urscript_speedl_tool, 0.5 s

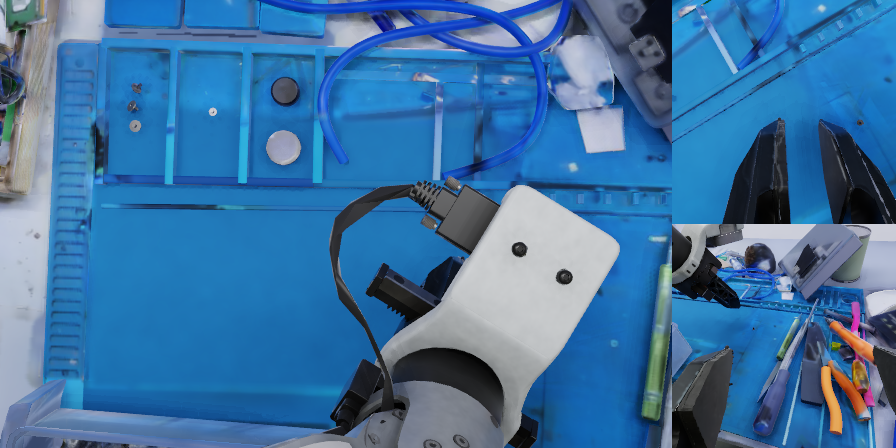R 208 363 -190, -24 28 93, 97 4 24, 80. L 63 458 -24, 25 88 41, 85 0 -52, 18. Camera 497, -2 100 1, 100 2 0

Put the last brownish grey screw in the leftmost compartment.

speedl(in_tool([0.000, 0.000, 0.000, 0.00, 0.00, 0.00]), a=5) # right
rq_move(0) # right
speedl(in_tool([-0.003, 0.048, 0.014, -0.05, -0.02, 0.09]), a=5) # left
rq_move(195) # left
